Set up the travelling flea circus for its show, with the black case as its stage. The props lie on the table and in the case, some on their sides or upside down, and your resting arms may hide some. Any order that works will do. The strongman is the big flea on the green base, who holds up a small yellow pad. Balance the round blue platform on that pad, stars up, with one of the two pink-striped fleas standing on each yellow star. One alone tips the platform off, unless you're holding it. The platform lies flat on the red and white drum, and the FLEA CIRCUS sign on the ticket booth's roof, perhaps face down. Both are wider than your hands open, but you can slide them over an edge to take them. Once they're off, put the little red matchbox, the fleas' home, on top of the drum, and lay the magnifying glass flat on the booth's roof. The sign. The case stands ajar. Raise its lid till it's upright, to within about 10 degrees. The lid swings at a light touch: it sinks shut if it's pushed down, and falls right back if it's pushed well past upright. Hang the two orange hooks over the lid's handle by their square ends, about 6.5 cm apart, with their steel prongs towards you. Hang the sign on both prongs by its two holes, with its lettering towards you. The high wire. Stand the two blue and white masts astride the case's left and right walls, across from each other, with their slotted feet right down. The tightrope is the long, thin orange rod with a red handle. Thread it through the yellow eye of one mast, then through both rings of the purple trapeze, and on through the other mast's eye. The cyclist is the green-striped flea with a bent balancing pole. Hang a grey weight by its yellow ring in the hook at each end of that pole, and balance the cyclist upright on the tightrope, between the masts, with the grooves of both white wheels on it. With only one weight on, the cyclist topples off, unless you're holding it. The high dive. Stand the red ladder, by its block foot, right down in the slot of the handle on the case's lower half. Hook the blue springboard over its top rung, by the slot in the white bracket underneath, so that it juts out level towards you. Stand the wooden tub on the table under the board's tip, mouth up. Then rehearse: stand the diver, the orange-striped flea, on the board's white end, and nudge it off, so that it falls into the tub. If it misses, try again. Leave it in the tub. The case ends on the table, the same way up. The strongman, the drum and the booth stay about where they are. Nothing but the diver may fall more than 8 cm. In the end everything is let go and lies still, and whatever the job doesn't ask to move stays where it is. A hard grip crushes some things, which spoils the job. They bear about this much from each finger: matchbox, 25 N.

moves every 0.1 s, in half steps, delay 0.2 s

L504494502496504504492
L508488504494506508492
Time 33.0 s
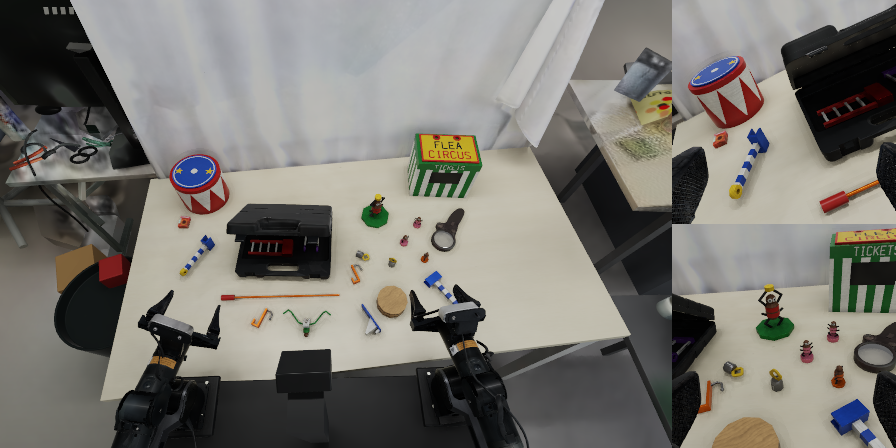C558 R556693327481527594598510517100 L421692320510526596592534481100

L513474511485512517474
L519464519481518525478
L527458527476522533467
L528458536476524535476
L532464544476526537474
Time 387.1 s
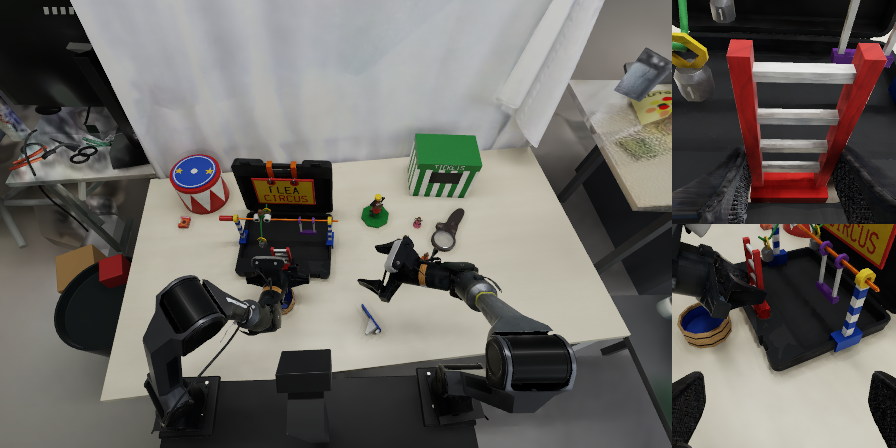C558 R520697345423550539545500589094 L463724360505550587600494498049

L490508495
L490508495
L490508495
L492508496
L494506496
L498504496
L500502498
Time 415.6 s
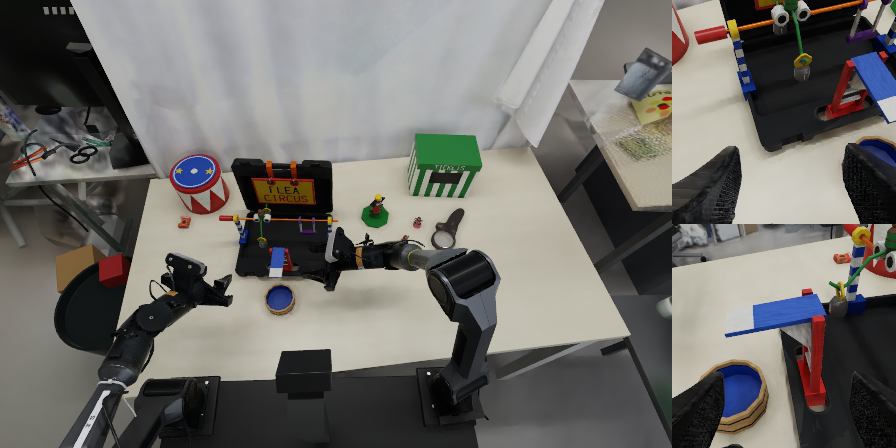C558 R482707352410541514519507598066 L430693336525564573594500467060

R579518522495534488485
R583520522495536488486
R577520520495534488493
R581520520495534486500
R585520521493536486500
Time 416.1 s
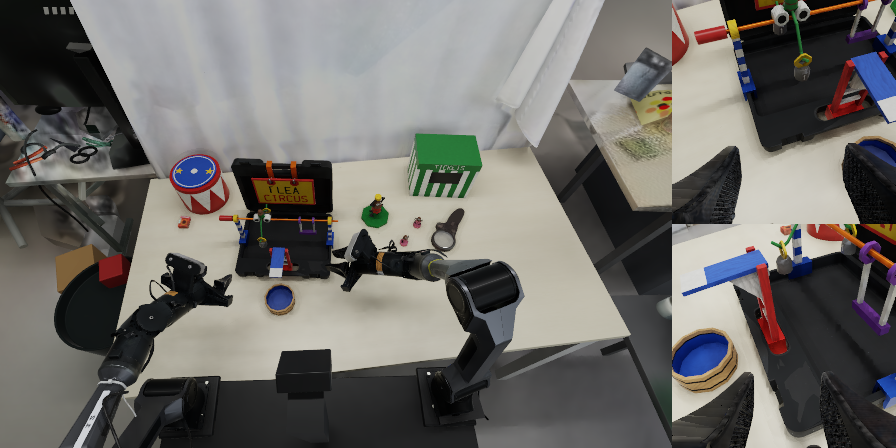C558 R498709354418548531540510591037 L430693336525564573594500467060

R581520518493534488500
R583520518491536487500
R585520517491536487500
R581520516491534487500
R585520517491536487500
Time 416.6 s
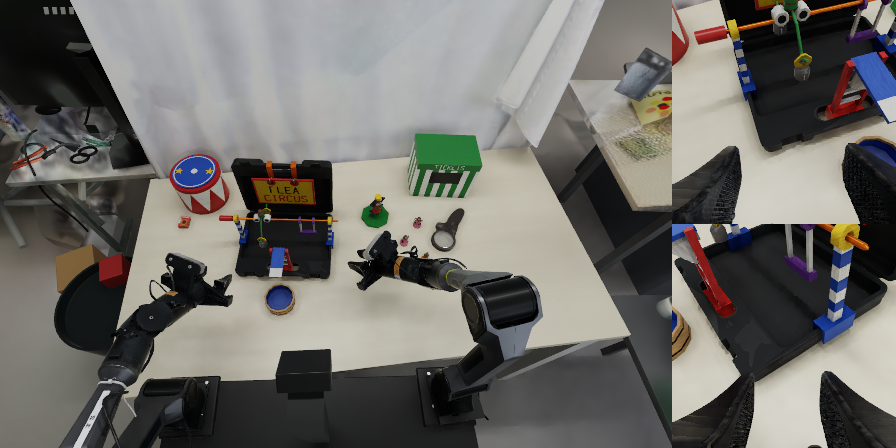C558 R514712357430556545560510580037 L430693336525564573594500467060

R589520517491536487500
R583520514491534487500
R585520513491536487500
R589522513489536487500
R583520512491534487500
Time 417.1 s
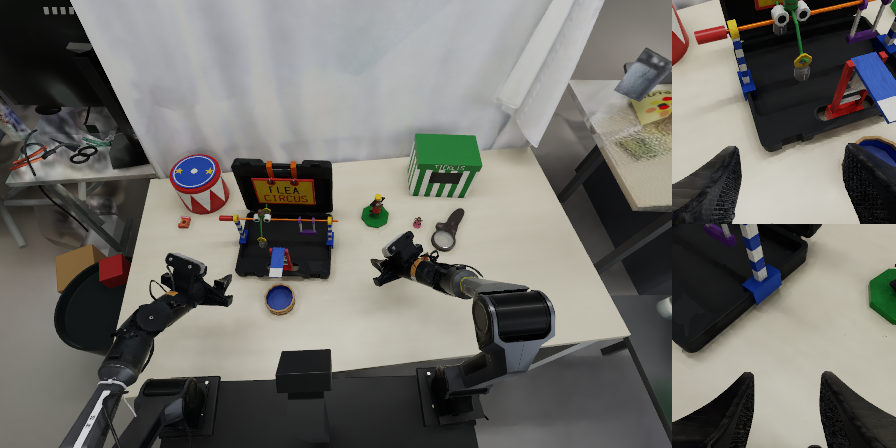C558 R530715360446563556576509564037 L430693336525564573594500467060

R586520511489536487500
R590520509489536487500
R586520509491534487500
R584520508491532487500
R576518508491530487500
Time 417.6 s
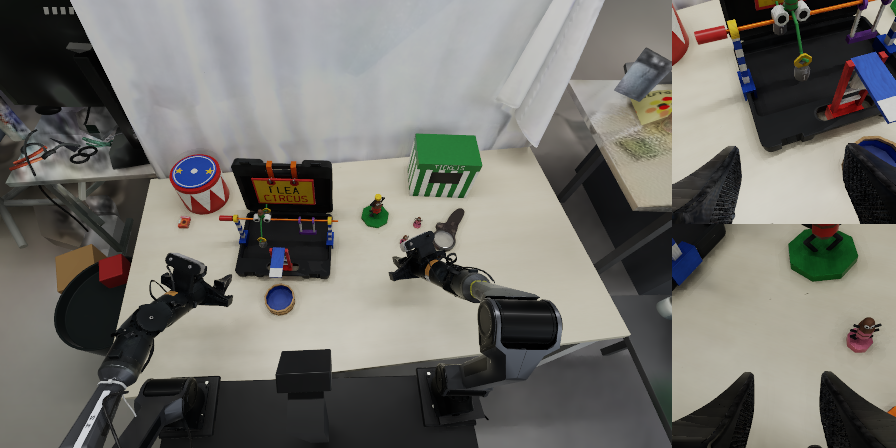C558 R546718362464570562589506544037 L430693336525564573594500467060

R570516506491526489500
R560512507492524492500
R544508508496518494500
R538506510496514492500
R536506510496512494500
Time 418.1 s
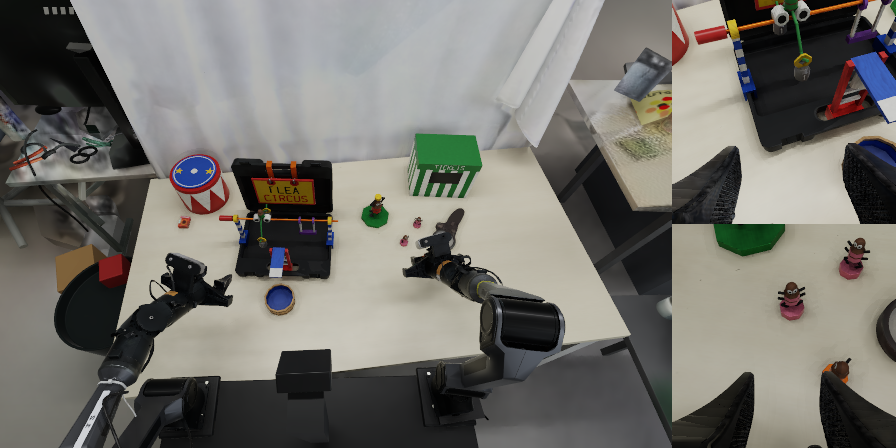C558 R559721362479574564596503528037 L430693336525564573594500467060

R534508508496512494500
R530508508496510494500
R528508507496510494500
R530508508494510494500
R528508507496510494500
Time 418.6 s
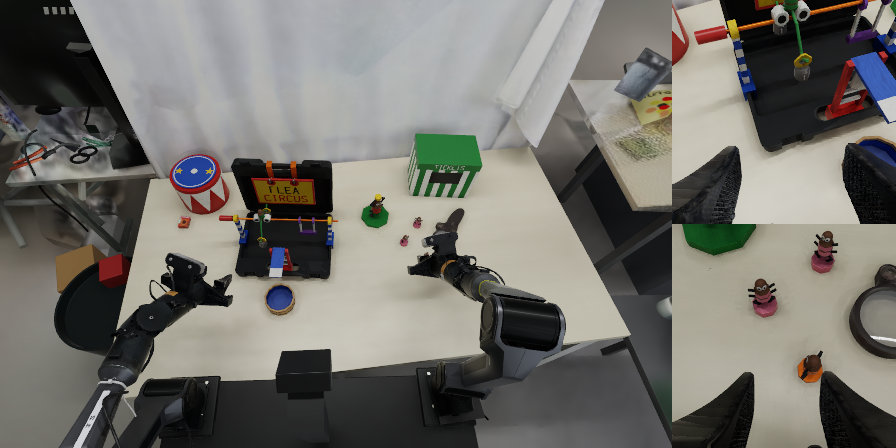C558 R563722363484575564598502521037 L430693336525564573594500467060

R524506505496508494500
R518506505496504494500
R514506505496504496500
R512504505496504496500
R512506505
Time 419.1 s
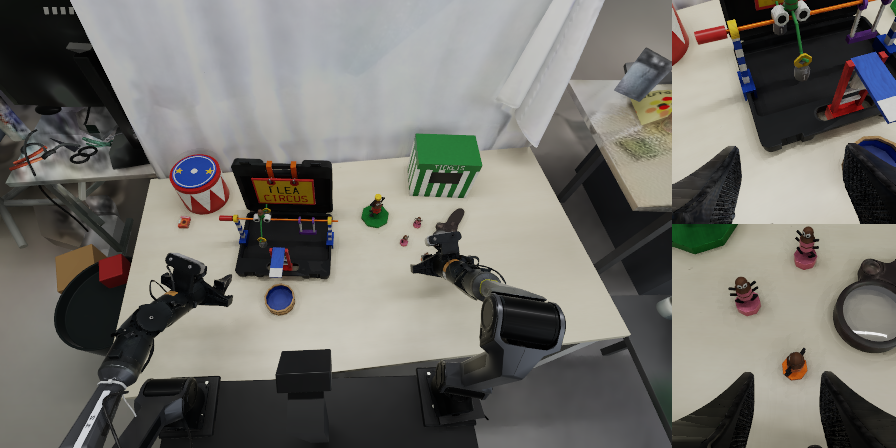C558 R566722363488576564598501517037 L430693336525564573594500467060

R510506505
R508504502
R504502502
hold
hold
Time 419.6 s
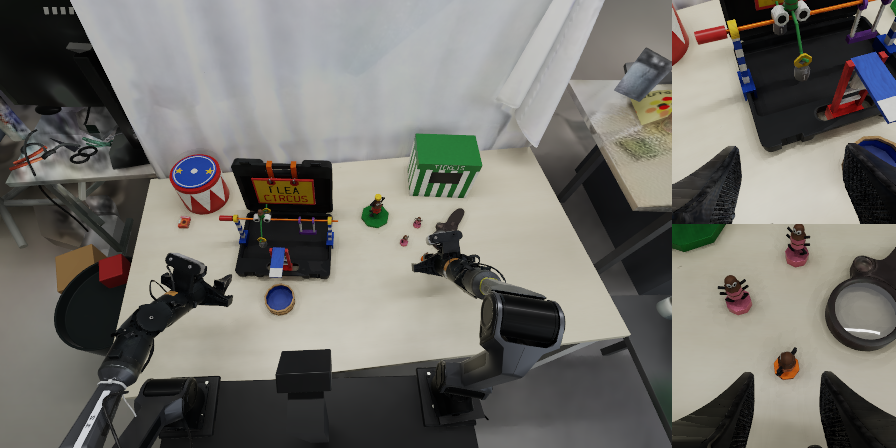C558 R568722364490577563599500516037 L430693336525564573594500467060

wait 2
R498508504500498500500
R498514508502496500500
R495528518502492500500
R491534526504490502500
R493524524506492502500
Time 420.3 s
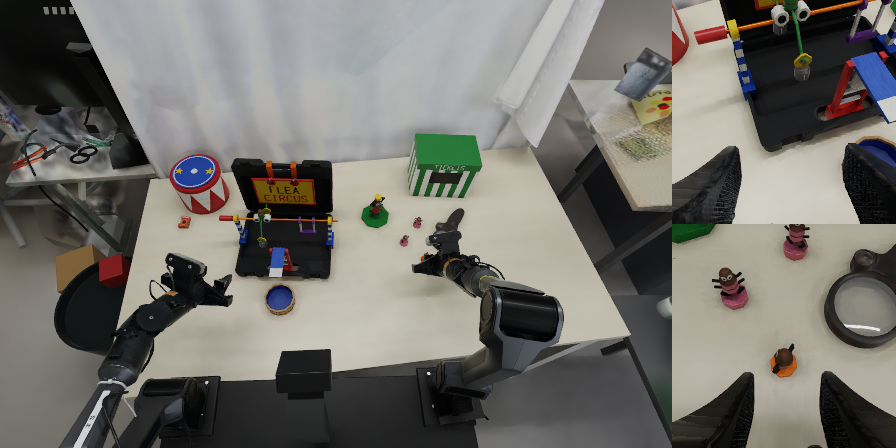C558 R568725364490578562599499517037 L430693336525564573594500467060

R493518524506494502500
R495514526506496502500
R493512524506496502500
R493510522506496502500
R493506520506498502500
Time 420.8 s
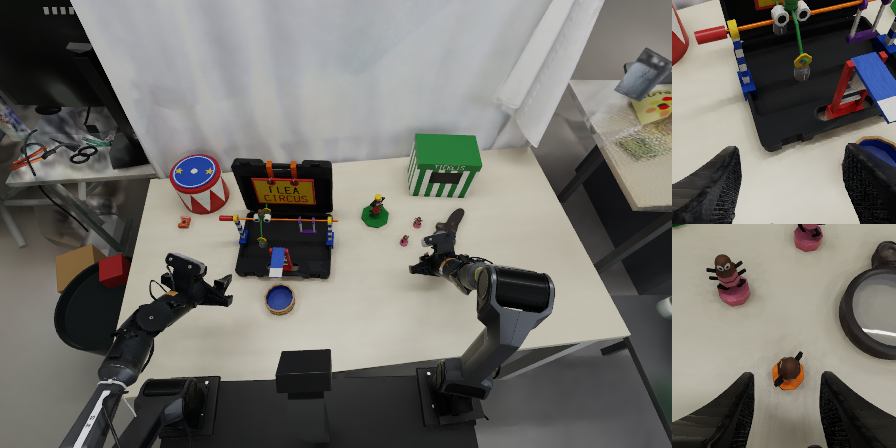C558 R567732367487579561598499521037 L430693336525564573594500467060

R493506520506498502500
R493504520506500502500
R493502518506500502500
R493502518506498502500
R493498514506498502500
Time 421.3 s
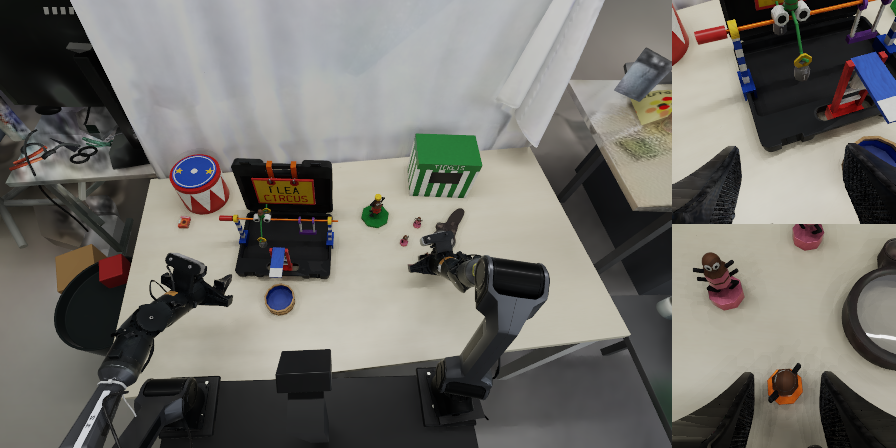C558 R567735370487579561598500521037 L430693336525564573594500467060

R493496512506498502500
R493492510506498502500
R494492508506500500500
R494492508506500500470
R494492508506498502470
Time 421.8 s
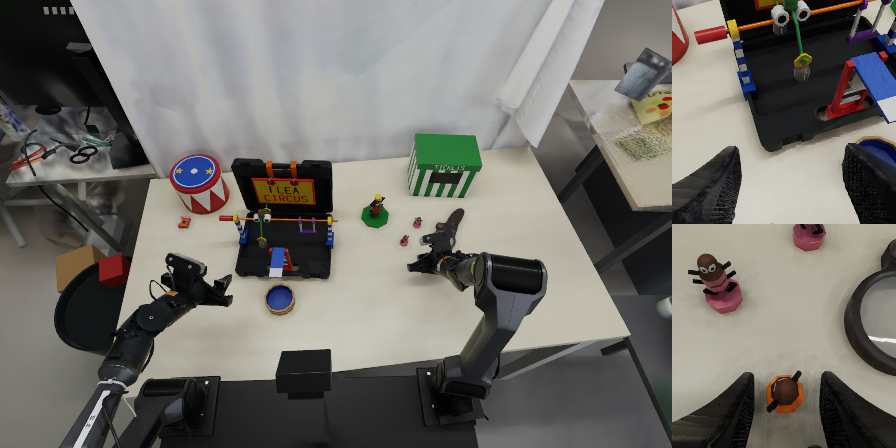C558 R567736371487578561598500522037 L430693336525564573594500467060

R496494504504498502484
R496496502502500502494
R498500500502500500494
R500500498500500500494
hold
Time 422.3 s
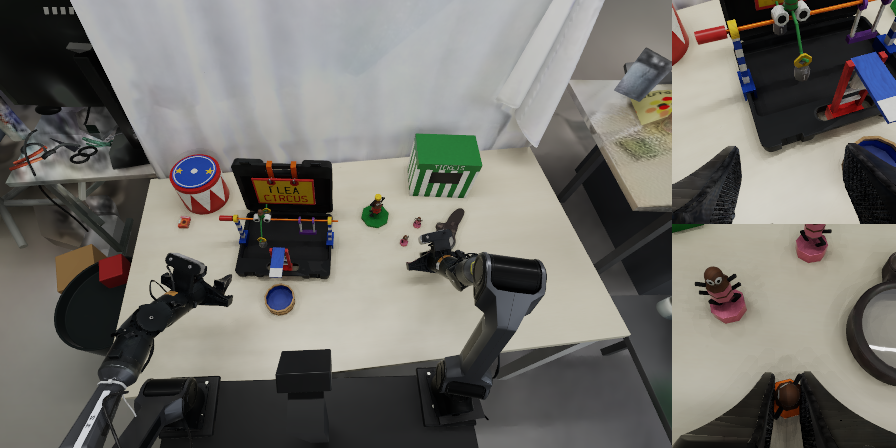C558 R566735372486577563597500522014 L430693336525564573594500467060

R500502496
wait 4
R500492498
R500482498
R498458496
R496440496500498496490
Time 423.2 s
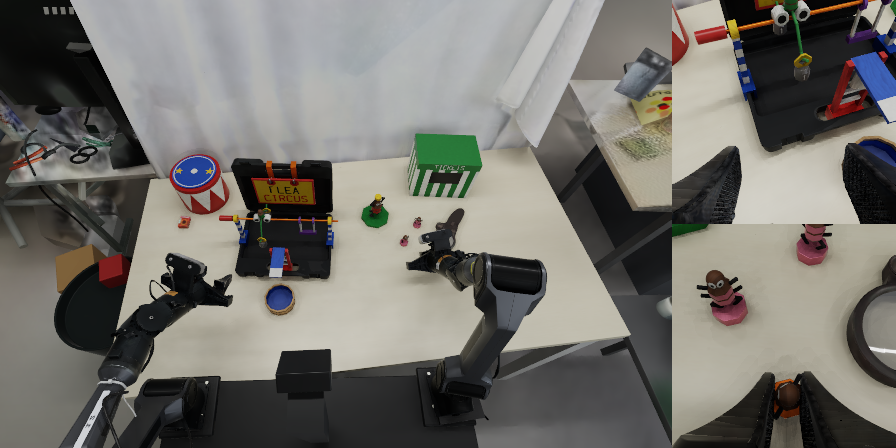C558 R566734372486576563597500522014 L430693336525564573594500467060

R472430493505490490490
R450426491509482484490
R435434488513476481490
R431446484513476481490
R431456480511476481490
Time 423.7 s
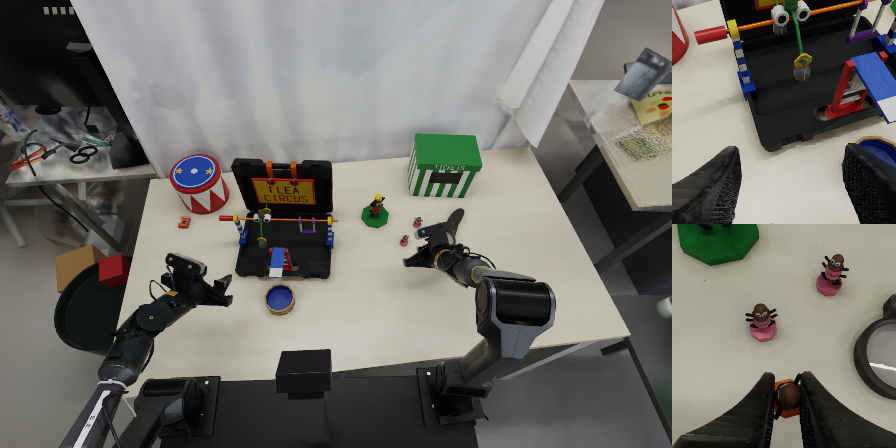C558 R560722371484575564596495529014 L430693336525564573594500467060

R433460480509476482490
R431460480509476484490
R431460478509476484490
R453470485507482488490
R450468489507484490490
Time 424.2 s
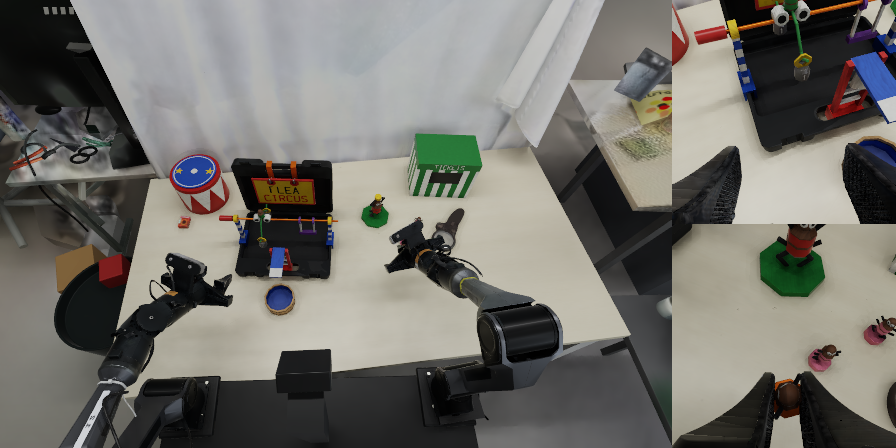C558 R544713367480572567587481546014 L430693336525564573594500467060

R441464489506480492490
R427458488506476492490
R444464493506482494490
R442464491502482494490
R435464486500478494490
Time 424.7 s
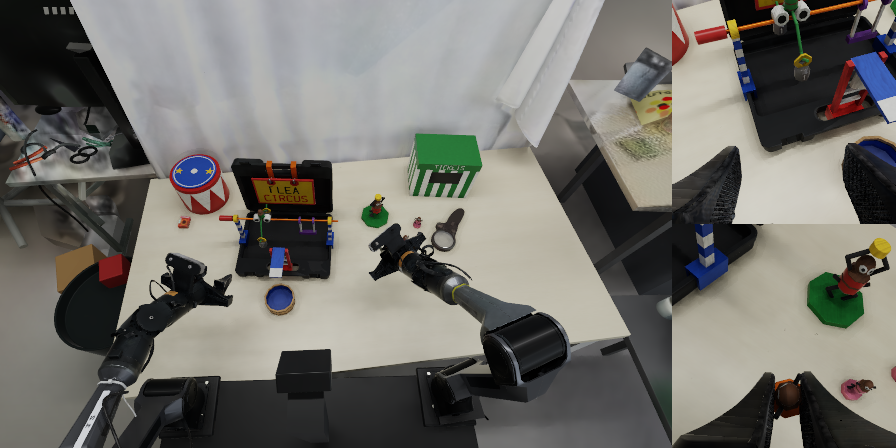C558 R531707363474571566577474559014 L430693336525564573594500467060

R423462482500474494490
R439468487500478496490
R437470487498480498490
R429470484496478498490
R417470480496474498490
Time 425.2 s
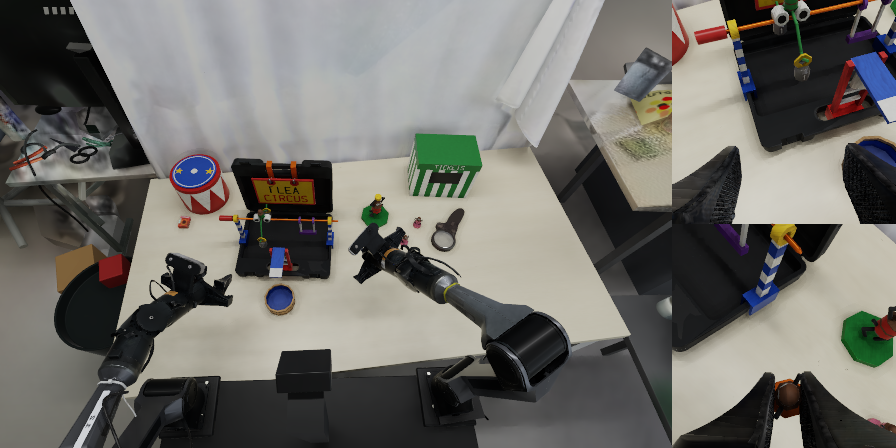C558 R518702360467572561566471569014 L430693336525564573594500467060

R437480485496480498490
R435484482494478498490
R427484480492476498490
R415482477490472497490
R435484482492478498490
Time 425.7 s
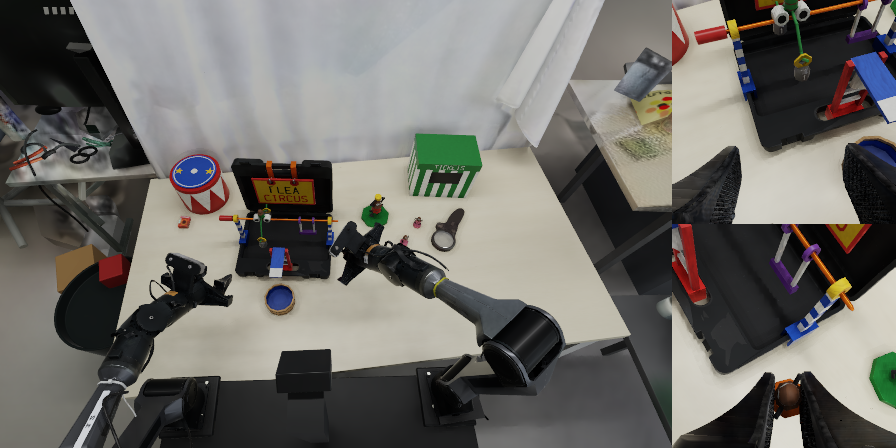C558 R505697356459574554554472579014 L430693336525564573594500467060

R433488480492478500490
R425490478490474501490
R411488475488470501490
R435490480490478501490
R435492478490476503490
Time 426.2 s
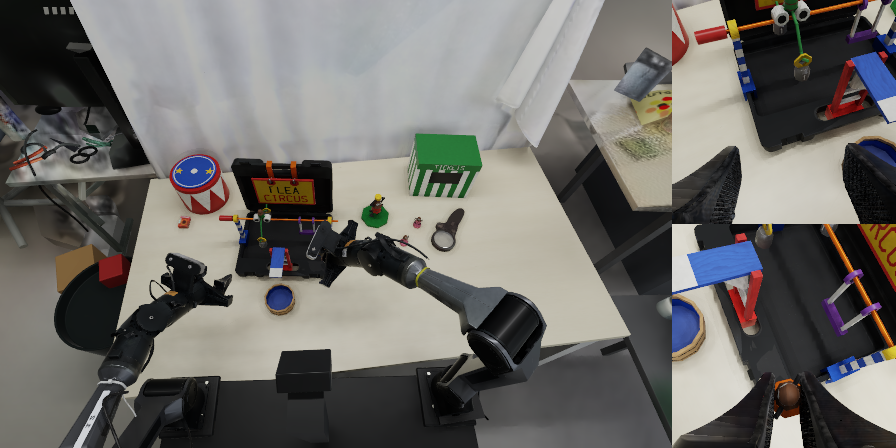C558 R490695353452577542539476589014 L430693336525564573594500467060

R427492476488472503490
R417492474488468505490
R413492471488466507490
R419496472488468507490
R427496474490472507490
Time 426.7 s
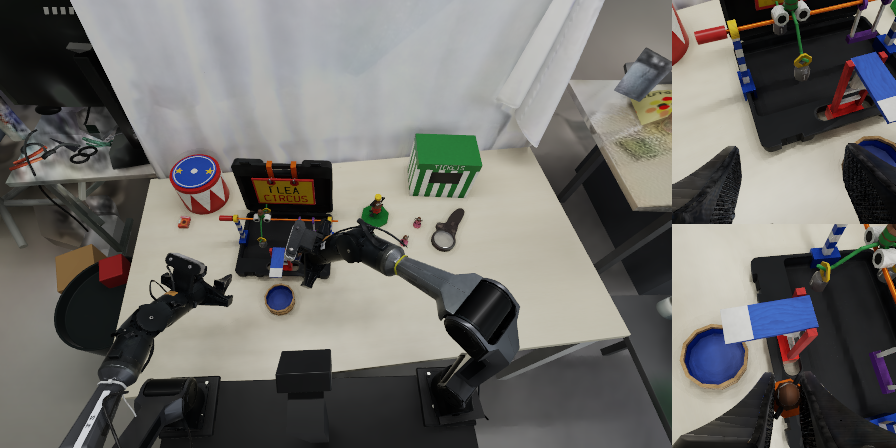C558 R476694349444578527523484596014 L430693336525564573594500467060

R443496479492478506490
R455500482492482506490
R463502484494484506490
R467504486494486506490
R471504486496488506490
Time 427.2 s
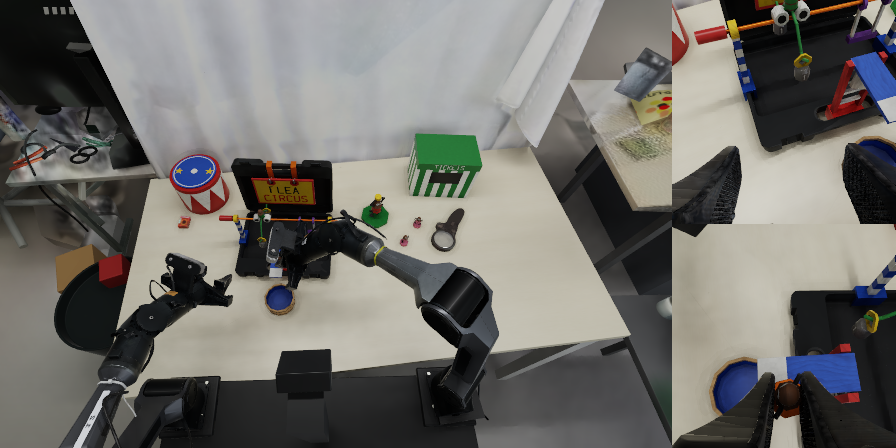C558 R464695346438577513509490599014 L430693336525564573594500467060

R477500489498490504490
R482502491498492504490
R486504493498494504490
R490508493
R492508496
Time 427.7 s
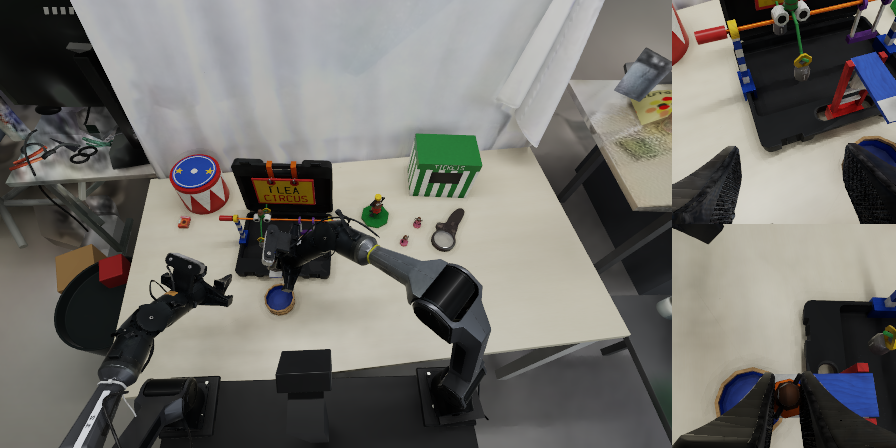C558 R461697345436577508504492600014 L430693336525564573594500467060

R494508496
R494506498
R494504500
R494502502
R494500500
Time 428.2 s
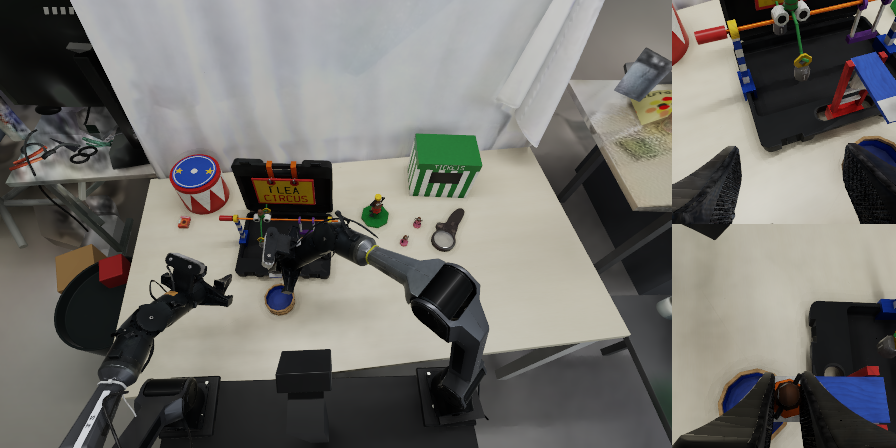C558 R460699344436576507502493600014 L430693336525564573594500467060

R494500500
R494500500
R496500500
hold
hold
hold
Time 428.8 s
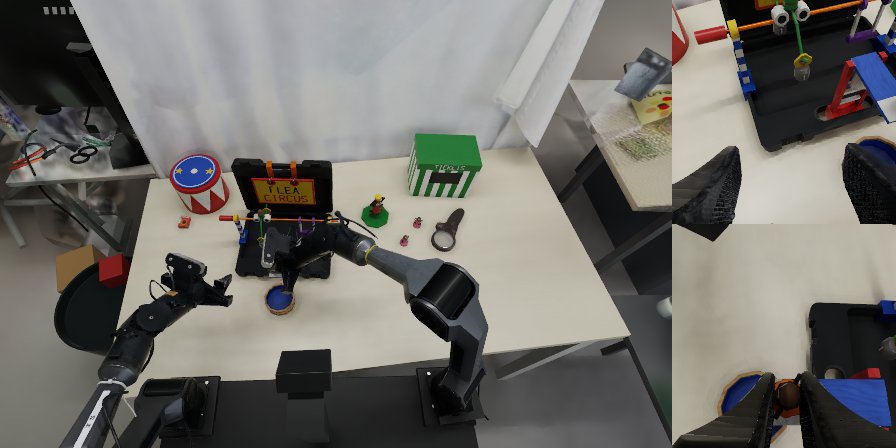C558 R460699344435576507502493600014 L430693336525564573594500467060

hold
R500502500498502498490
R500506500496504494490
R500512500496506494490
R500516502496506492490
R500514502498504496490
R500512504
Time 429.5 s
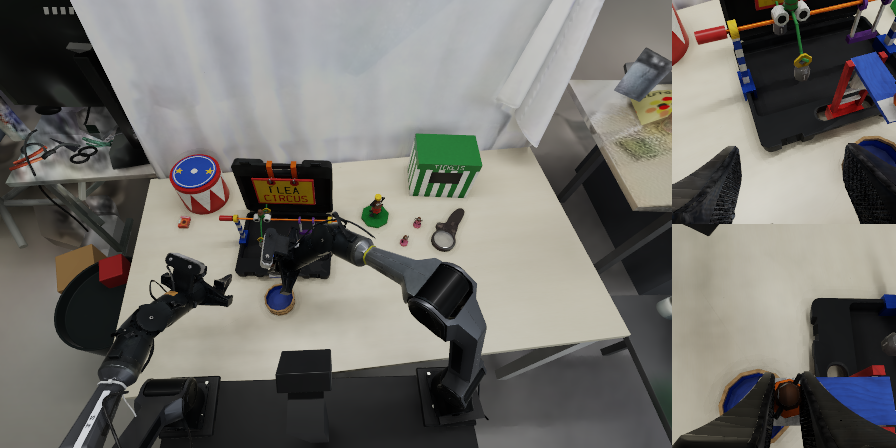C558 R460701344437577506504495600014 L430693336525564573594500467060

R500506504
R500504502
R502502500500500498514
hold
hold
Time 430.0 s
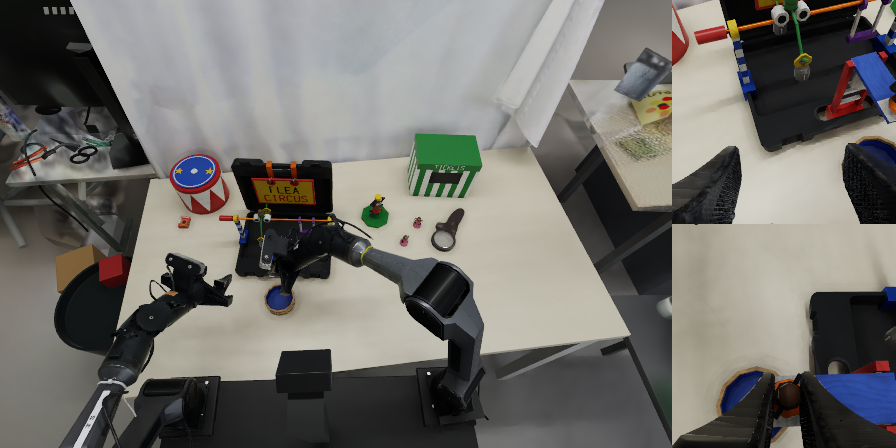C558 R459703344438578507506496600015 L430693336525564573594500467060

R500502498500498498492
R500502498500498498491
R500500500500498500495
hold
hold
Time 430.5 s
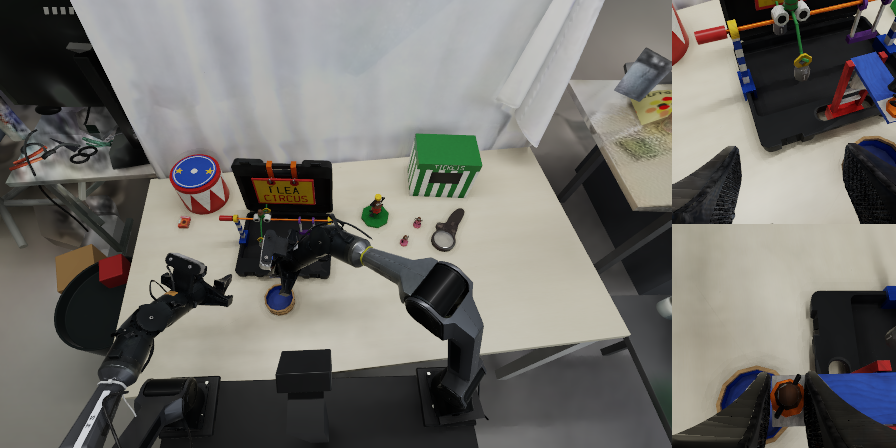C558 R459703344438578507505495600019 L430693336525564573594500467060

hold
R500498500500500500508
R500498500500500500508
hold
hold
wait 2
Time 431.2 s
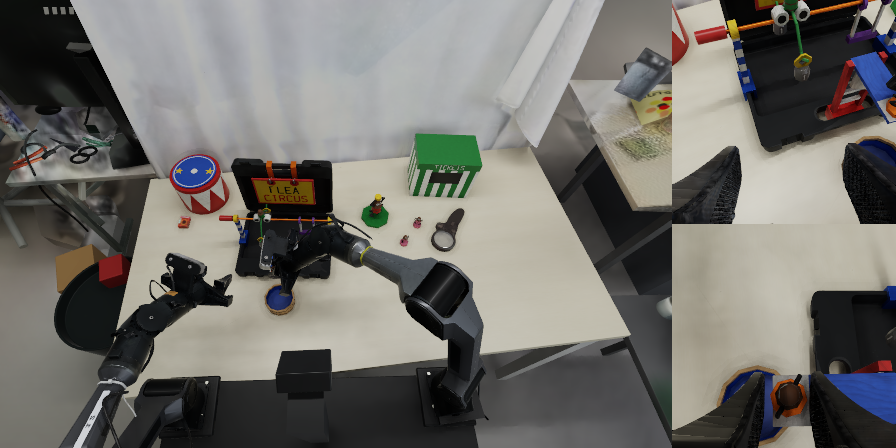C558 R459703344438579507505495600025 L430693336525564573594500467060

R504496500
R506494502
R516480499
R526468497
R534458500
R540458500
R532474498
R522488497
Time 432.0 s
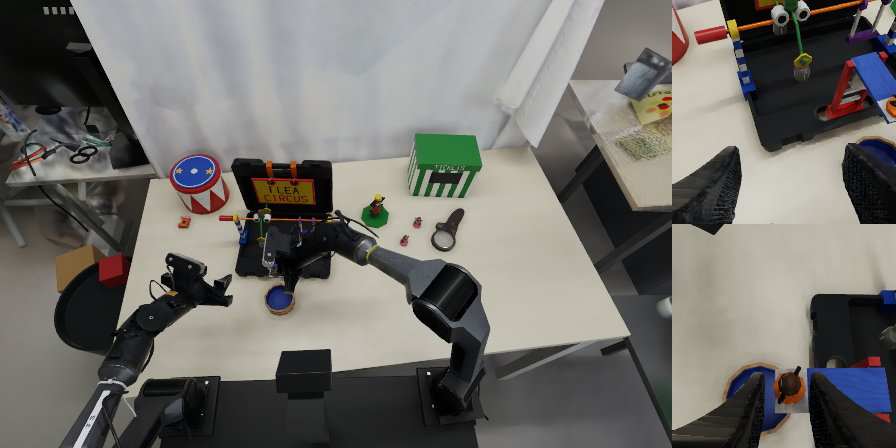C558 R462698343438578506504495600025 L430693336525564573594500467060

R514498499
R512502499
R510504501
R510502501
R510502501
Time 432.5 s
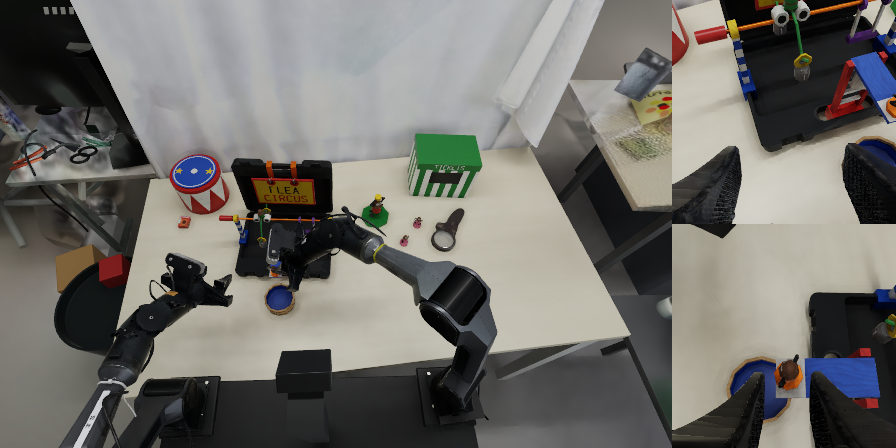C558 R464695343438578506504495600025 L430693336525564573594500467060

R508502500
R504500500
hold
hold
hold
